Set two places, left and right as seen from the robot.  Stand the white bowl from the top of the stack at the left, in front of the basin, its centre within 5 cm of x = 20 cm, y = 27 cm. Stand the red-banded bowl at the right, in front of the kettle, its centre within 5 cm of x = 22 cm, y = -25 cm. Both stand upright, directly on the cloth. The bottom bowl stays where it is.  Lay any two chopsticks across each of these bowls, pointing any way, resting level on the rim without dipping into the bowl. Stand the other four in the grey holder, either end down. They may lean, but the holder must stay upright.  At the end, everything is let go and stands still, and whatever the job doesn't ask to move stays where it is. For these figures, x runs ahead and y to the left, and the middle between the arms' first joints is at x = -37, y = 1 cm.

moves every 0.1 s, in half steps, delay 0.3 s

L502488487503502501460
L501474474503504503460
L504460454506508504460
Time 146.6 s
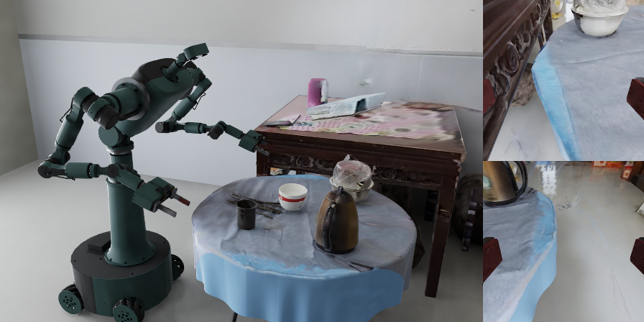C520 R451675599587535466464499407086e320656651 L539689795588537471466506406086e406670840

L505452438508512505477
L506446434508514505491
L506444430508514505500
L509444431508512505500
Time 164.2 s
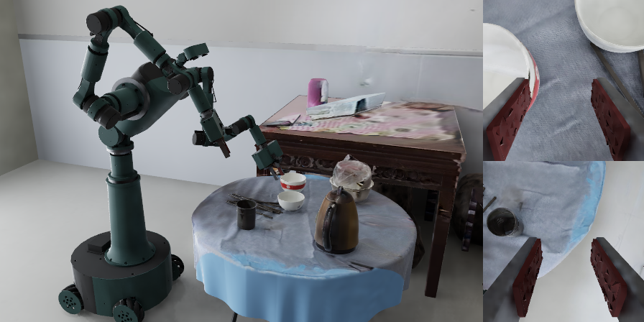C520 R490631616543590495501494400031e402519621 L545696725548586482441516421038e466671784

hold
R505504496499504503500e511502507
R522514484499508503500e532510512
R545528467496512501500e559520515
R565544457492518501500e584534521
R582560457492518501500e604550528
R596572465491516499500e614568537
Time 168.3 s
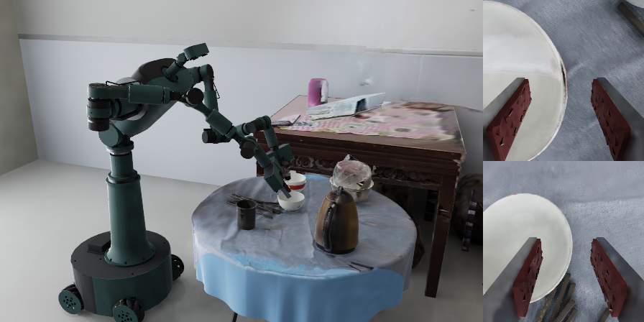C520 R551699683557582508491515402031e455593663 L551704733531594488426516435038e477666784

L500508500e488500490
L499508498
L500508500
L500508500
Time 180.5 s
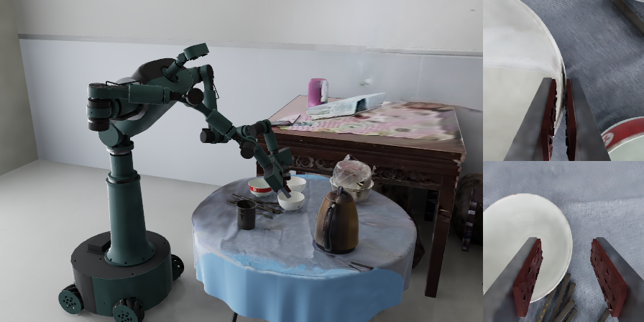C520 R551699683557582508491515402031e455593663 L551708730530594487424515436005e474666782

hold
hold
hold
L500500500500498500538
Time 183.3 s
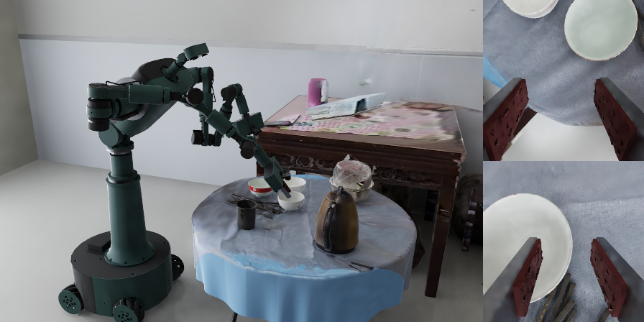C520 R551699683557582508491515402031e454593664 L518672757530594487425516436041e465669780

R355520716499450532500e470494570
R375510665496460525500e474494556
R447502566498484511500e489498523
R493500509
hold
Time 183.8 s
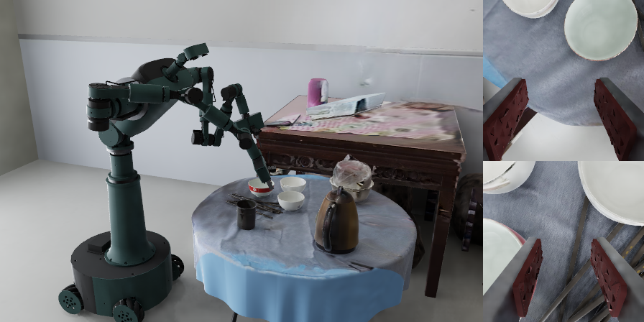C520 R531702715539590520513516402031e451592672 L518672757530594487425516436041e465669780

hold
hold
R500508500
R500514500
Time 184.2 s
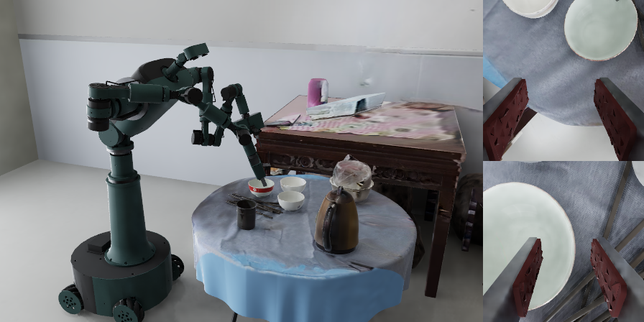C520 R527702720535591521517516403031e450592675 L518672757530594487425516436041e465669780

R500516500
R502514499
R500512500
R500512500
R500506500
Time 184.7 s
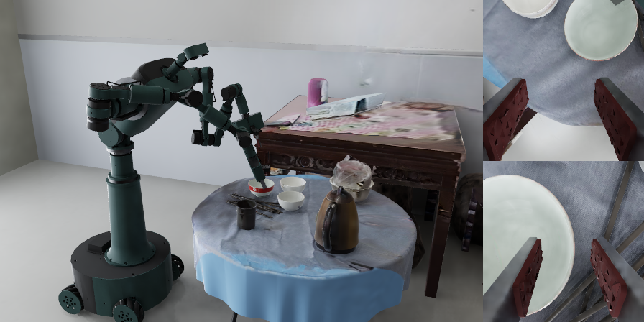C520 R527704720535591521517516403031e450595675 L518672757530594487425516436041e465669780

R500506500
R502508499
R499508498
R500508500
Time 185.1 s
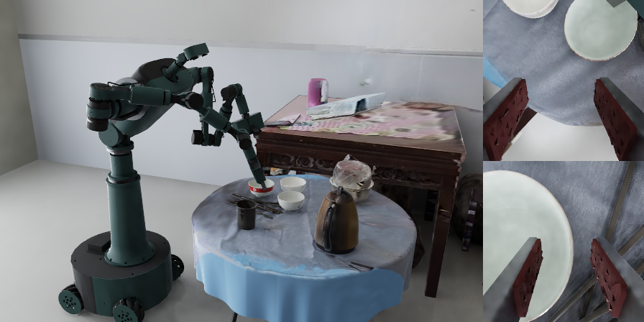C520 R527706720535591521517516403031e450597674 L518672757530594487425516436041e465669780

R500508500
R500508500
R500506500
R500506500
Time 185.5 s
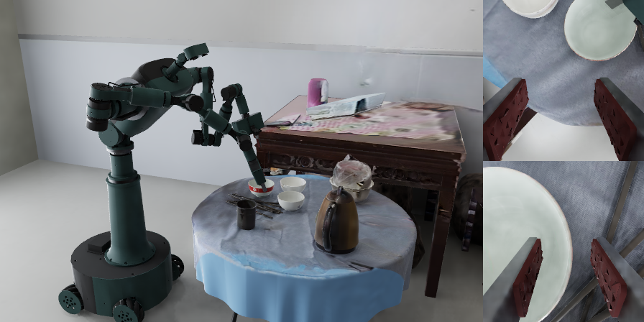C520 R527708720535591521517516403031e451598674 L518672757530594487425516436041e465669780

R502508499499500498500
R502508499
R500506500
R500506500
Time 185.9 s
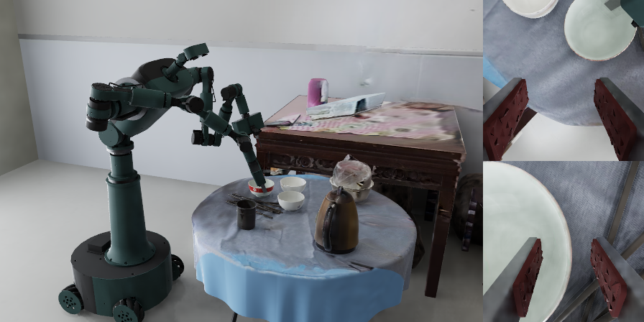C520 R527710720535591521517516403031e451600674 L518672757530594487425516436041e465669780

R500506500
hold
hold
hold
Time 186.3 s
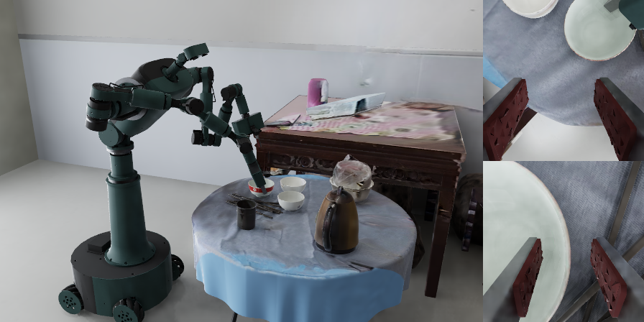C520 R527711720536591521517515403031e451602674 L518672757530594487425516436041e465669780

hold
R500500500500500500469
R500500500500500500469
R500500500500500500485
hold
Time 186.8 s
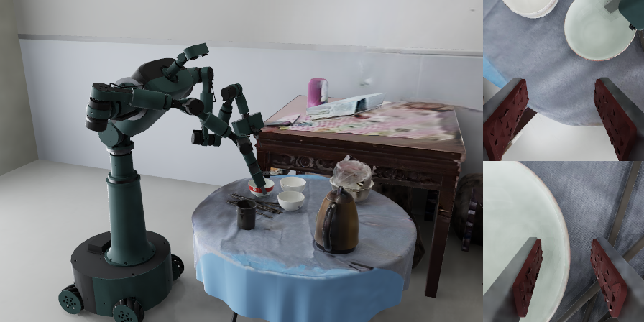C520 R527711720536591521517515403023e451602674 L518672757530594487425516436041e465669780

hold
hold
hold
hold
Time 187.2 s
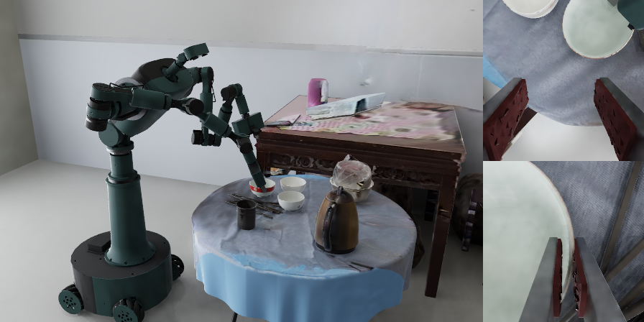C520 R527711720536591521517516403005e451602674 L518672757530594487425516436041e465669780

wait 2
R501484491500504500496
R499468481
R499454458500510500496
R498446437502518499496
R501442427501520497496
R501442425500520500496
R500444423500520500496
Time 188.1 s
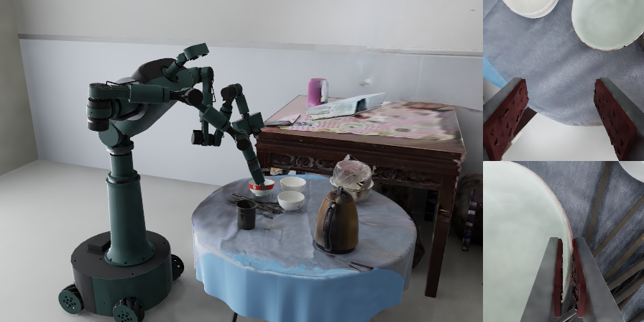C520 R527704713537591519511516402005e451590673 L518672757530594487425516436041e465669780

R500444423500520500496
R501452434500516500496
R500462447500514500496
R501478472499508498496
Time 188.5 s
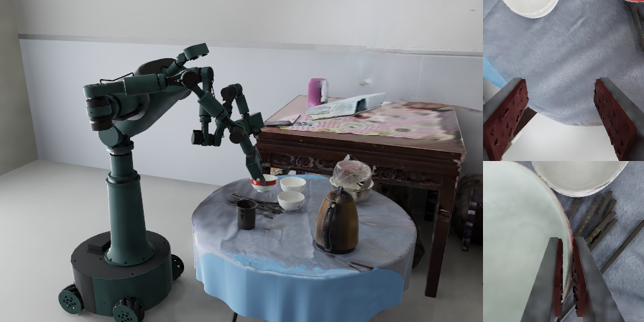C520 R526692697539591513496516401004e450574669 L518672757530594487425516436041e465669780

R502494493
hold
hold
hold
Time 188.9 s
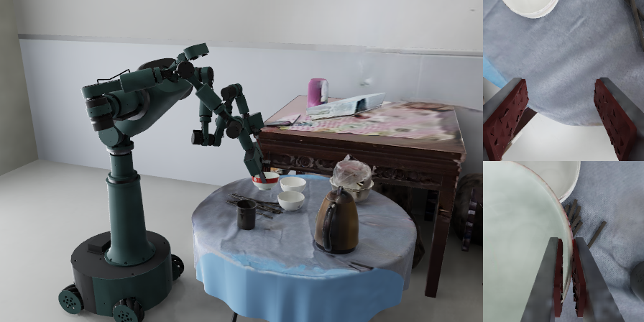C520 R526686688540591510488516402004e449566665 L518672757530594487425516436041e465669780

hold
R514508457503512501496e510506479
R536532340506544500496e530520431
R535566209504578501496e544540380
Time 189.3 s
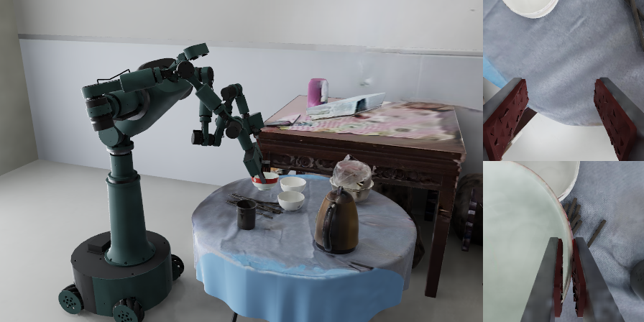C520 R525686688540591510488516402004e449567664 L518672757530594487425516436041e465669780

R514548303503552501496e526530420
R482556285499552503496e520536414
R448576206497574503496e520550384
R438562261492558503496e510540409
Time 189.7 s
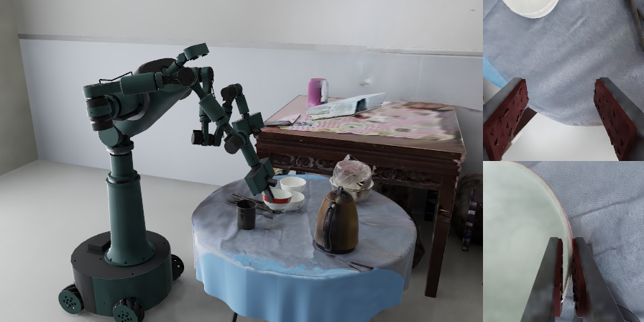C520 R532693654542591499458519411004e454571651 L518672757530594487425516436041e465669780

R470526411498522501497e502518465
R494504489
hold
hold
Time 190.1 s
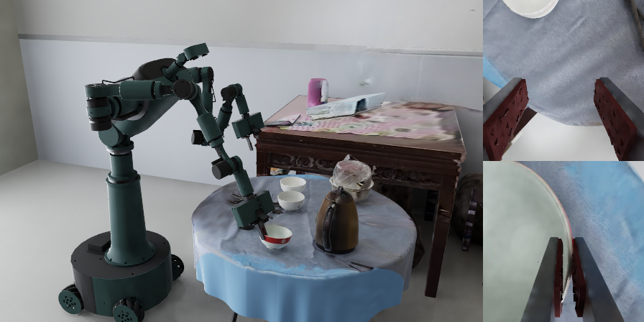C520 R522707605535591480425515436004e458579632 L518672757530594487425516436041e465669780

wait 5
R500504500502500495496
R501506502507500489496
R499504498507504489497
R501504497504504494496
